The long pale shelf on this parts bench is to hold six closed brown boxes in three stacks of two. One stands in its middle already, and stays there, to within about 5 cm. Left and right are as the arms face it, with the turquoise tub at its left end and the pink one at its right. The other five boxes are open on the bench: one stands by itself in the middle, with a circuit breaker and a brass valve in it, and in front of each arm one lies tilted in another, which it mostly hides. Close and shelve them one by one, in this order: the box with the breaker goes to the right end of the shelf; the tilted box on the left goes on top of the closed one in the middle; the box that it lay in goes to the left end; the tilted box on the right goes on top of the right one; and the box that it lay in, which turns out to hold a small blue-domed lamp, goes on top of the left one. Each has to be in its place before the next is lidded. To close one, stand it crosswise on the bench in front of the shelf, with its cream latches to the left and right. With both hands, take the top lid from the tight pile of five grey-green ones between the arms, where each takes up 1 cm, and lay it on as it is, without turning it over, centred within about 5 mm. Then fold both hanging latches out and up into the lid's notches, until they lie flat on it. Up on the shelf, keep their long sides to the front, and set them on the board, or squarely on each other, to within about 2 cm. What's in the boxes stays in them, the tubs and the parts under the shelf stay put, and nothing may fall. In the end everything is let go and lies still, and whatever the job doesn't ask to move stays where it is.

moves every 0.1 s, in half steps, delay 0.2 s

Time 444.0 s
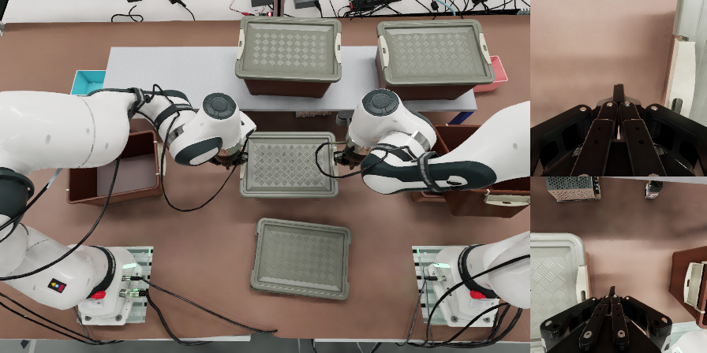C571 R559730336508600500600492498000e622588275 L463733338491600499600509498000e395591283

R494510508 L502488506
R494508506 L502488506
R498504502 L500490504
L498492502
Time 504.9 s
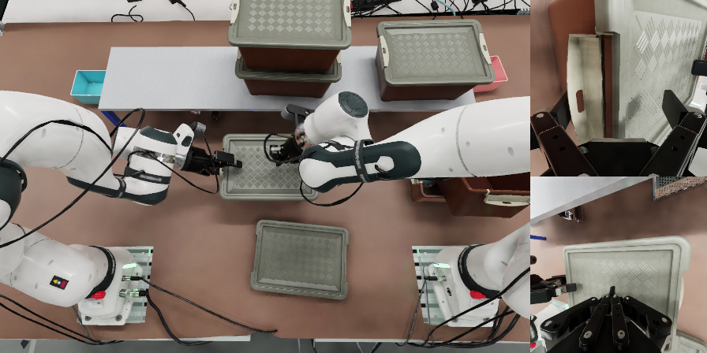C571 R502724336459591501591541498000e605596283 L470734335576565501565424500089e391591283

R502498498 L516508512
R502498498 L514508510
R504498498 L510508508
R504500498 L506506504
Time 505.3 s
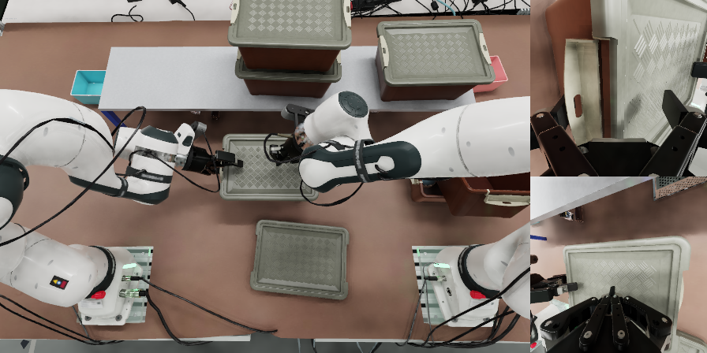C571 R501724336459591501591541498000e605595283 L471734336577564502564423499089e392591285

R504500498
R504502496
R504502496 L498496498
R504502496 L498496498
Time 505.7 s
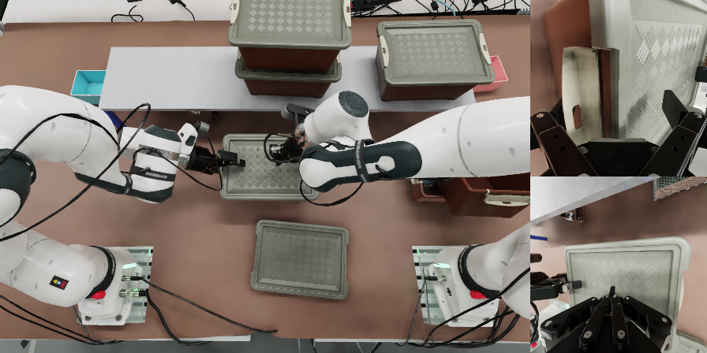C571 R501723336459591501591541498000e605595283 L472735337577564502564423499089e393592287

R504502496 L498496498
R504500498 L498496498
L498496498
L498496498
L498496498
L498496498
L498496498
L498496498
R498508500 L498486498
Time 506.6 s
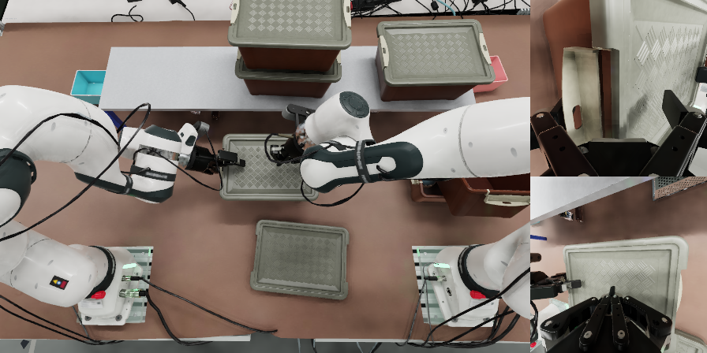C571 R502723336459591501591541498000e605595283 L472735337577564502564423499089e393592287

R498514500 L498478498
R498520500 L494474498
R496522502 L488474496
R494524504 L484474494
R492524504 L480472492
R490522506 L478470494
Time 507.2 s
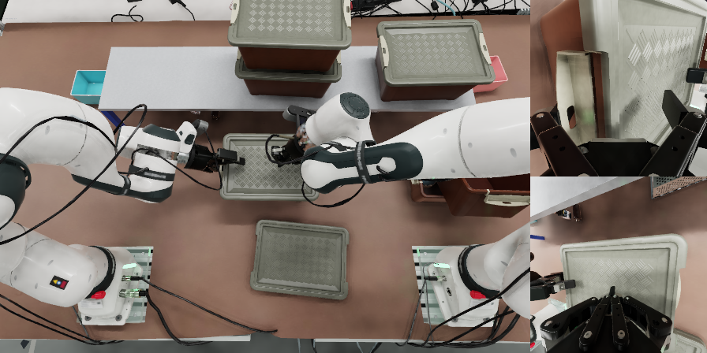C571 R503725335460591501591540497000e605595283 L472733338577564503564423498089e392591284

R488518508 L476468494
R488516508 L476466496
R488514510 L474466498
R488514510 L478464498
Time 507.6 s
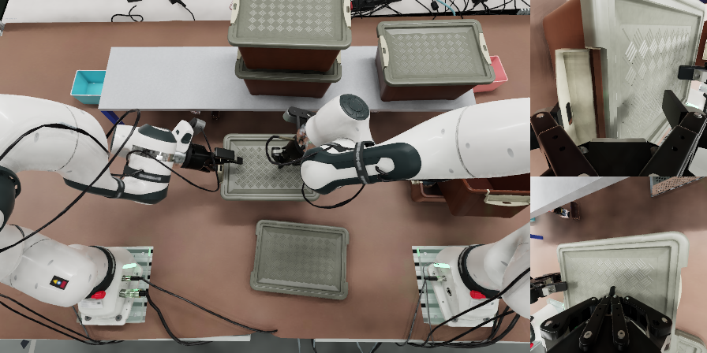C571 R503726335460592500592540497000e605595283 L470730337576564503565424498089e390589280

R490514508 L480462500
R492514506 L488460500
R494514506 L494456500
R494512506 L502454498496502496500
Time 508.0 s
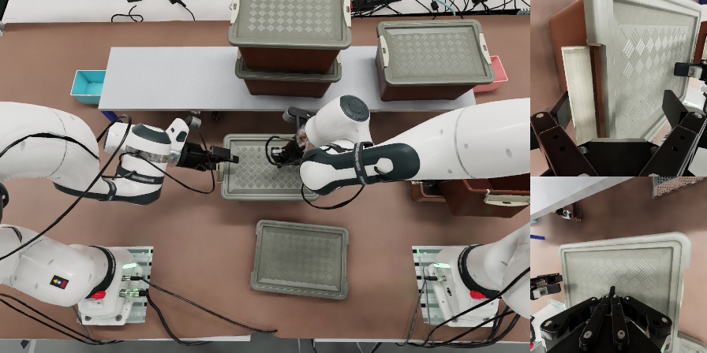C571 R502726335459591501591541498000e604596283 L467727337575566503566425498089e388588276

R494512506 L508452498496502496500
R496504506 L512454496496502496500
R498498504 L514458492496504496500
R500482502 L508458490494504502500
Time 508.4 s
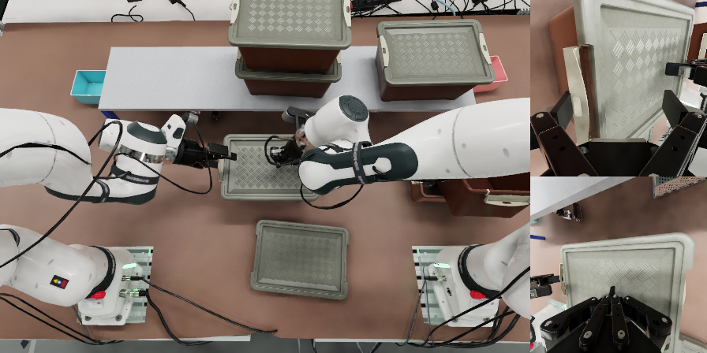C571 R502726336459591502591541498000e604596283 L467723338576565504566424498089e387587272

R502468500 L502456488494504508500
R528444501494498502516 L496456488494504518492
R552420499492496506516 L490458486495504528492
R588414498490502516540 L488466484495502540475
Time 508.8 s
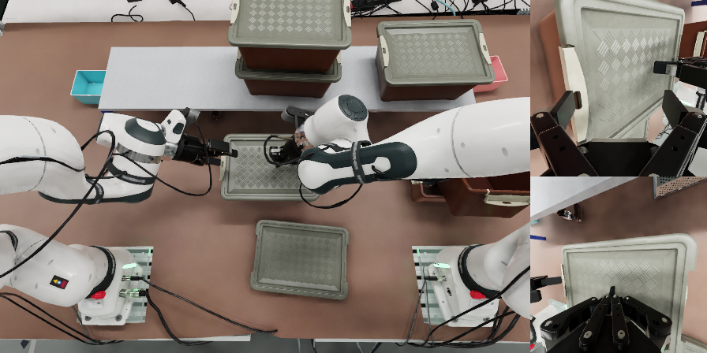C571 R501726336459591501591542498000e604596283 L468718338575567503567425498089e385586267

R614416492490510522528 L488474482495502546482
R640440481491520528540 L516490486495502542462
R653462473493526532540 L544502495497500536477
R639486469497520534540 L578518503497500530460
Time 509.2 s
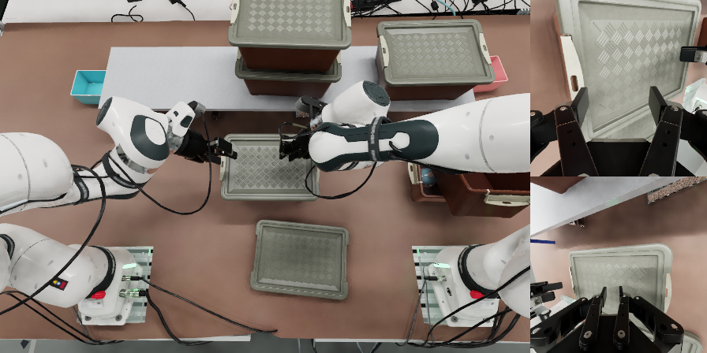C571 R509719339451587498587549492035e611592281 L467713336560580500580440497064e383586259

R620502474503514532535 L602530510496500524473
R580520479507498530521 L612542516494500520460
R544532485511484530508 L612552520494498516474
R516536490513478528500 L586560522492498512481
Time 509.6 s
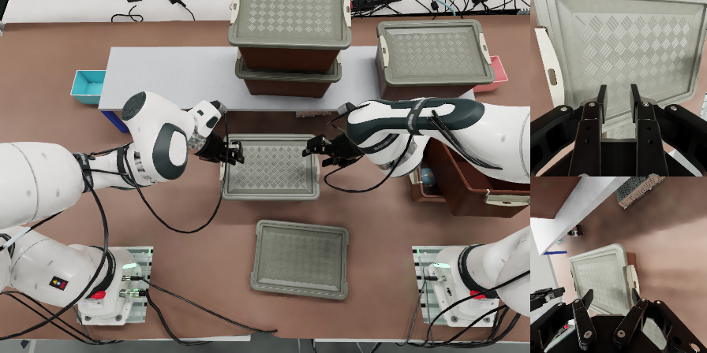C571 R528721337437578503576562483083e619589275 L476712334547588501588453496023e386586260

R502542498514476524500 L560562519492498508500
R492538500508484518500 L534562517494498504500
R486530502504490516500 L518558514494498504500
R476516506502496512500 L512544510
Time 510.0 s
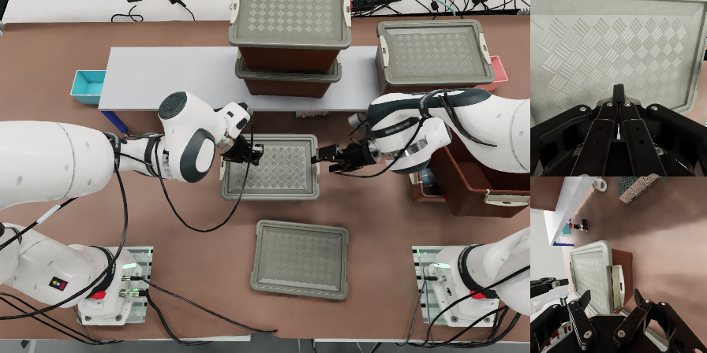C571 R532729335428570501569572495088e618590279 L487717335542591500591458497001e392588272

R470504509502498512500 L510530508
R462494509502500510500 L510518508
R458488509502500508500 L510514508
R456484505502500506500 L508514508
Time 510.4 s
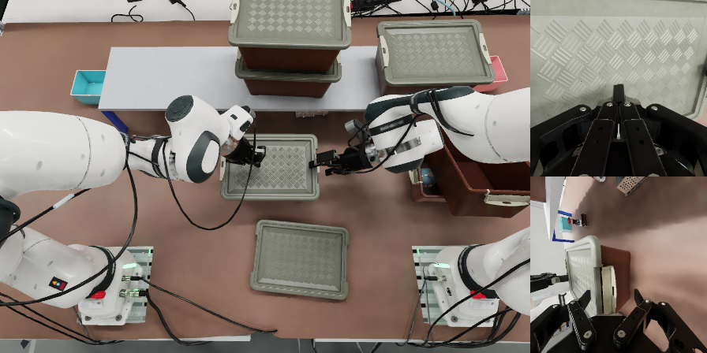C571 R530736335425566500566575498088e614593286 L488722335541591500591459498001e395590277

R454482501 L508514508
R456482499 L506514508
R462484499 L504512508
R466486499 L500508508
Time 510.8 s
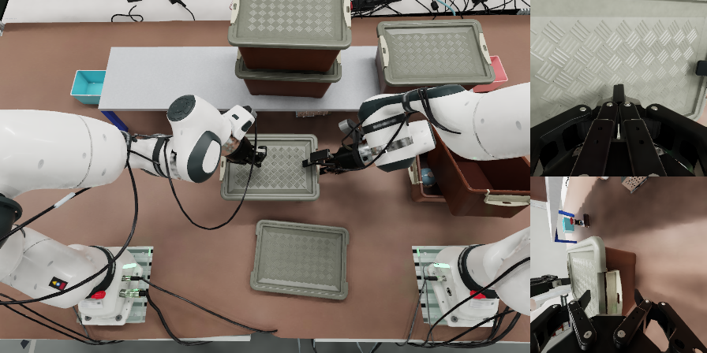C571 R525736336424565500565576498088e611595288 L489723335541591499591459497001e395590278

R470486501 L498504506
R478484502 L496500504
R484484502 L496496500
R490482502 L498496500
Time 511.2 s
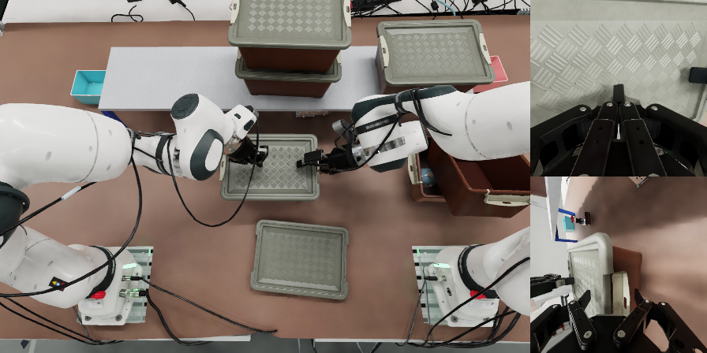C571 R521737335424565499565576498088e609596289 L489724336540591498591460498001e396591280

R492482500 L498496498
R494480500 L498496498
R494480500 L496496498
R494480500 L496496498
R498482500 L496496498
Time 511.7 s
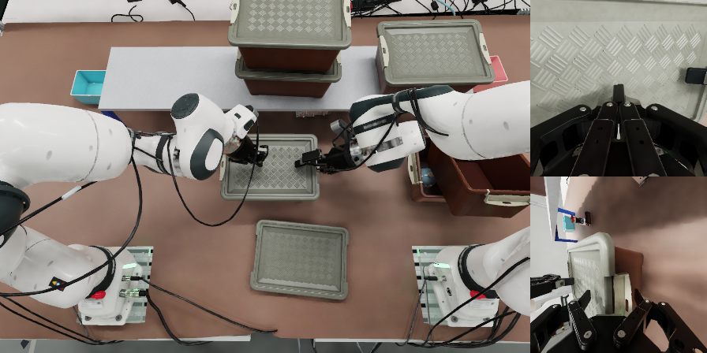C571 R520737336424565499565576498088e609596289 L489724336540591498591460498001e396591280

R500484500 L496496498
R504486500 L496496498
R506490498 L496496498
R506496496 L496496498
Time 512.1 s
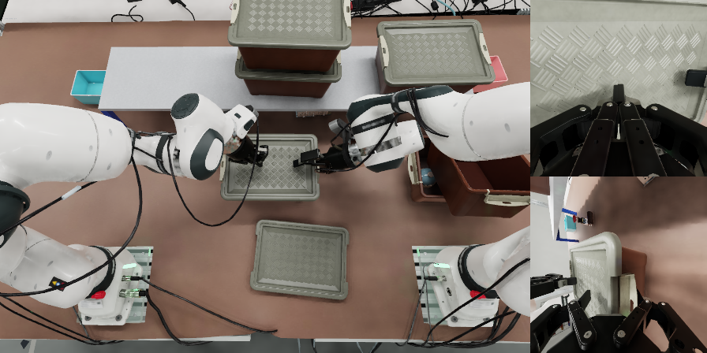C571 R519735336424564500564576499088e609596289 L489724336540591498591460498001e396591280

R508500494 L496498498
R506504492 L496500496
R504502494 L496502496
R502500496 L496502496
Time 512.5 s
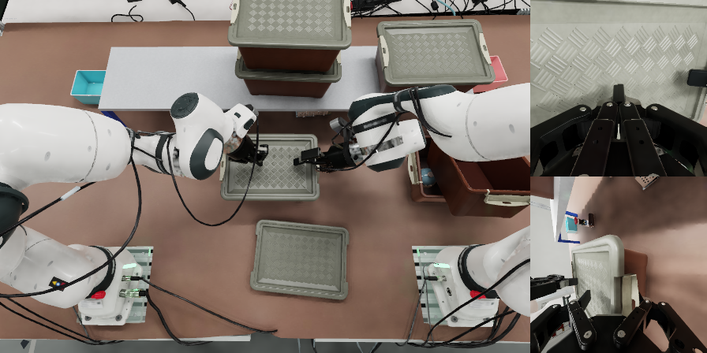C571 R519734336423564501564577499088e609595288 L489724337541591499591459498001e396591280

L498502496
hold
hold
hold
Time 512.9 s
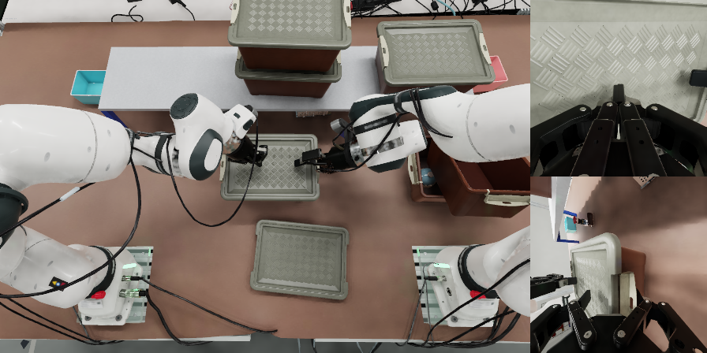C571 R520734336424565500564576498088e610595288 L489724336540592499592460498001e396590280

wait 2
R496494500 L502506500
R494486502 L502512502
R498482502 L502516502
R502478500 L504520502
R510478500 L506522504
R516478498 L508524504
R518474500 L508522506
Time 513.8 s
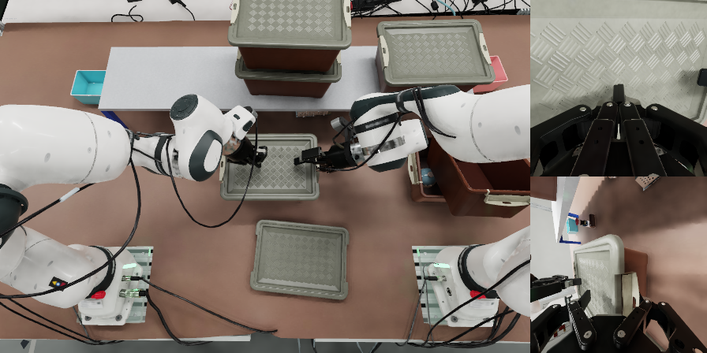C571 R519732336423564501564577498088e611594286 L488725336540592498592460498001e396590280

R520472500 L510520506
R520470500 L510518508
R518468500 L510516508
R516468500 L510516508
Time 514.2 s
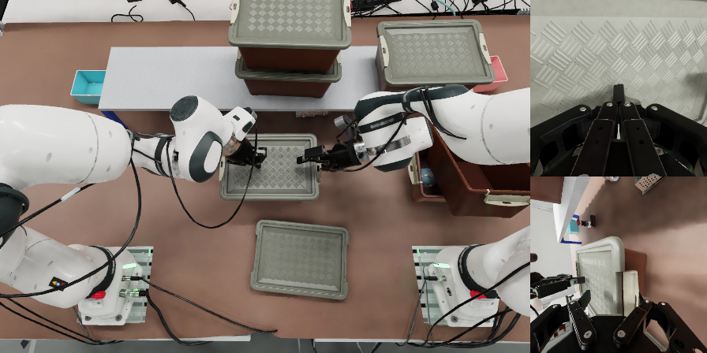C571 R521729336423564501564577497088e613593284 L488725335539592498592460498001e396591280

R514466502 L510514506
R508464502 L510514504
R500460504 L508514504
R492458504 L508512504
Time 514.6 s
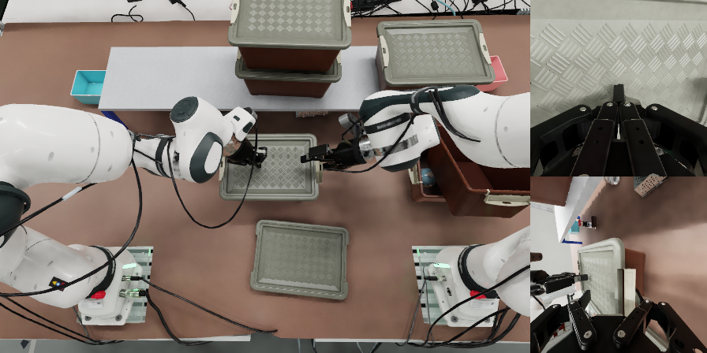C571 R524727335424565500565576497088e616591281 L488726336540592499592460498001e396591281

R486454504 L506512502
R480454506 L504504502
R480458502 L502496500
R500500500500500500500 L500500500
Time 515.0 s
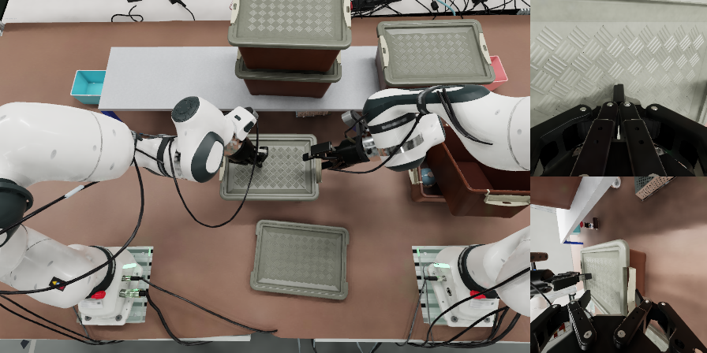C571 R525723336424565501564576497088e618590279 L489726337540592499592460498000e397591281

R500500500
R502506500
R498502504
R498502504
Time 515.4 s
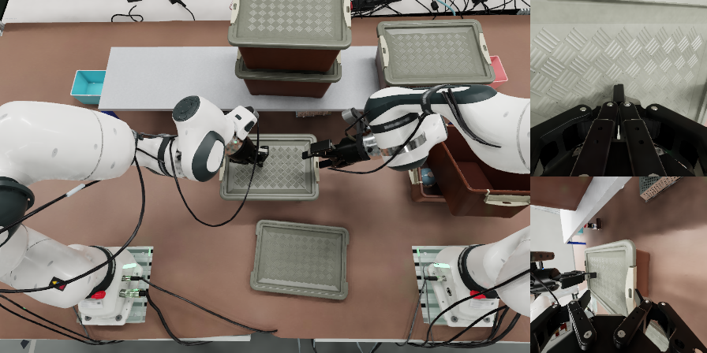C571 R524720335423564501564577497088e620589277 L490726337541591499591459499000e397591282

R498502504
R492494506502498500500 L496500496
R484488510502494498500 L494498496
R494478510502494494491 L494484496
R502472508502496490491 L494468496
R516472508502498482479 L462452495500502512500
R526474506502498474487 L430436497500502524500
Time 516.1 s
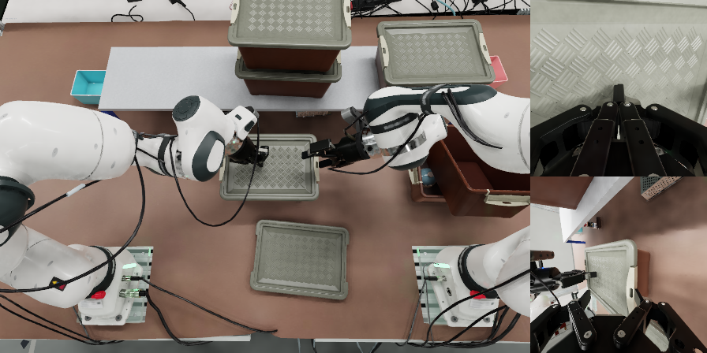C571 R524719336424565499565576497080e621589276 L490726337541591499591459499000e396591281

R542490503503498458468 L390432498501500540500
R552504499503500444479 L360428501505496550500
R552512495505500442460 L340438501507494558500
R540512495505500452476 L374450498509494544500
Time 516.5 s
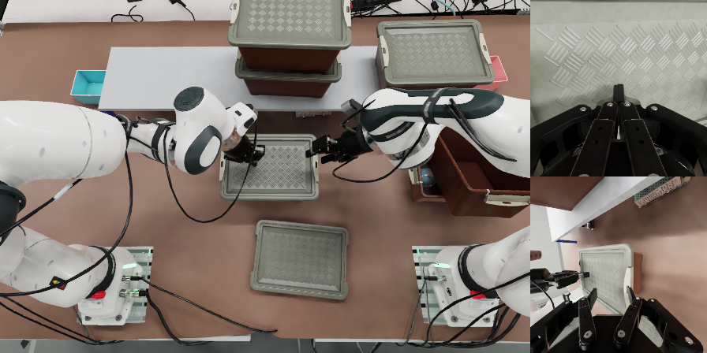C571 R528717337435576498576565497059e623588273 L483724337530595496595470496000e394590279

R540514497505500454481 L370460496509494548500
R534512503505500464500 L402470494509494534500
R542518509505500456481 L396476496509494534500
R548522509503500448480 L390480500509494532500
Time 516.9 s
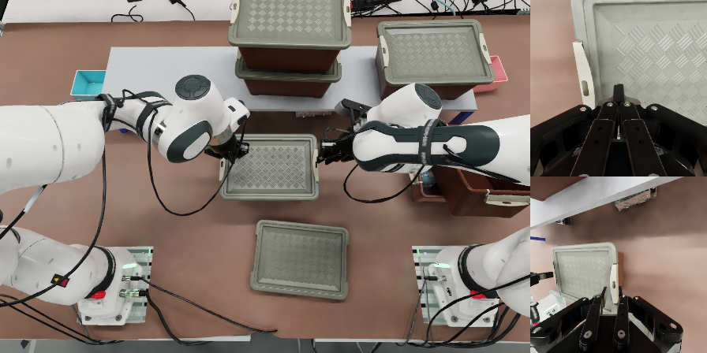C571 R535719335460592499592540498027e625587270 L465720337505600496600495495000e390588272

R544532509501500444477 L390490502510494526500
R530538513501500444492 L398496502510494518500
R510548516499498448493 L418508503510494512500
R498560520497498450500 L434516503512496508500
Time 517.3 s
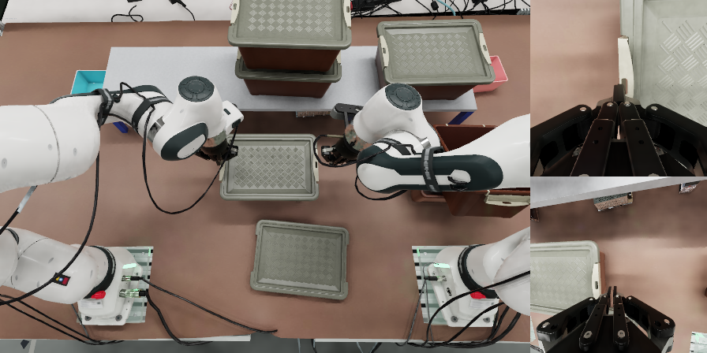C571 R543722334484599500599516497006e624587270 L456722337496600495600504495000e389587271

R482562524497498466500 L452526505512496506500
R470558523496498482500 L462534505512496506500
R470544521498498492500 L476532506510496506500
R478526518 L488528508508496504500
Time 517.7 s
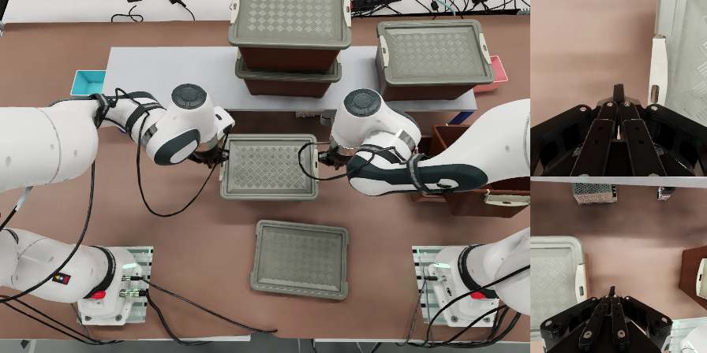C571 R546727334506600500600494497000e619589276 L450727336493600496600507496000e389587272

R482512516 L492512508508496504500
R484506514 L490498510508494504500
R484506514 L488486512510494504500
R486506512 L488480514510494504500
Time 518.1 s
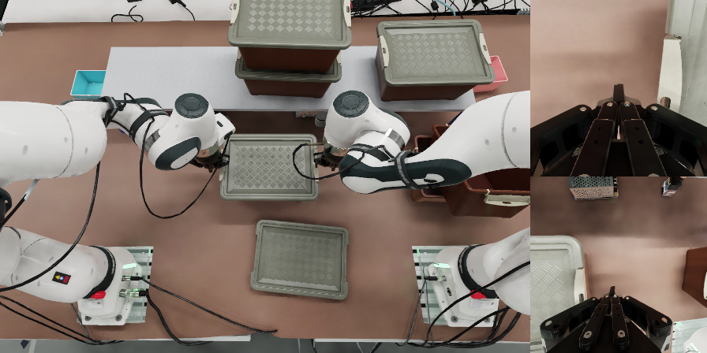C571 R545731335508600499600492496000e616591280 L449734336493600496600507495000e391589277

R486508510 L488478514510496504500
R490508506 L486478514510496504500
R494508506 L488478512508496504500
R498506504 L488480508506496502500
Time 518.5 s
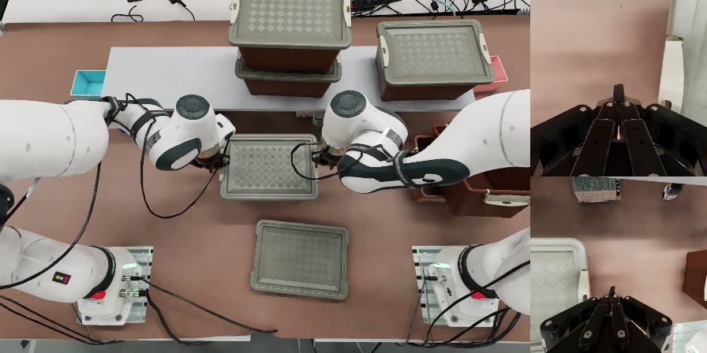C571 R543731336508600501600492498000e615591281 L449734336492600497600508496000e391589277

L488484504
R504498502 L488490500
R506496500 L488496494
R504496500 L490502490
